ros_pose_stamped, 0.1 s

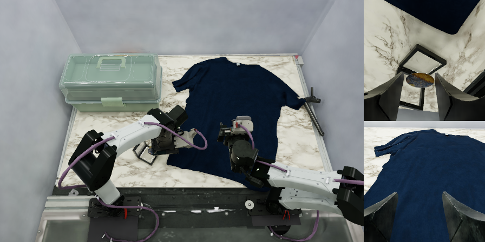R 262 -139 179, 100 2 -8, 2 -100 1, 64. L 213 144 65, 5 0 -100, -99 -10 -5, 41. Camera -155 38 961, 49 0 -87, -1 -100 -1
right_pose: {position: {x: 0.2619, y: -0.1391, z: 0.1794}, orientation: {x: -0.735, y: -0.008, z: -0.678, w: 0.003}}
right_gripper: {position: 0.0638}
left_pose: {position: {x: 0.2132, y: 0.1437, z: 0.0652}, orientation: {x: -0.742, y: 0.670, z: -0.019, w: 0.017}}
left_gripper: {position: 0.0414}

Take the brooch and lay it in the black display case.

right_pose: {position: {x: 0.2619, y: -0.1392, z: 0.1797}, orientation: {x: -0.735, y: -0.008, z: -0.678, w: 0.004}}
right_gripper: {position: 0.0644}
left_pose: {position: {x: 0.2050, y: 0.1513, z: 0.0573}, orientation: {x: -0.709, y: 0.705, z: -0.002, w: 0.004}}
left_gripper: {position: 0.0349}
